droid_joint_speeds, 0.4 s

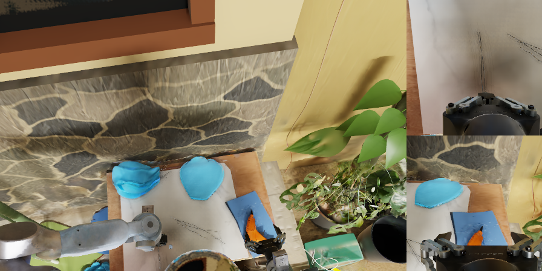R joints -112 78 32 124 7 -15 -2, 295 -222 108, 80 10 -59, 13 -99 1, 103. L joints -4 -42 81 -113 -137 12 -61, 278 161 38, 0 0 -100, -2 -100 0, 1. Camera 22 -5 1384, 47 -3 -88, -9 -100 -1

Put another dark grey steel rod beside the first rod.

[0.00, 0.00, 0.00, 0.00, 0.00, 0.00, 0.00, 0.00, 0.02, 0.09, 0.03, 0.03, 0.05, 0.02, 0.07, 1.00]
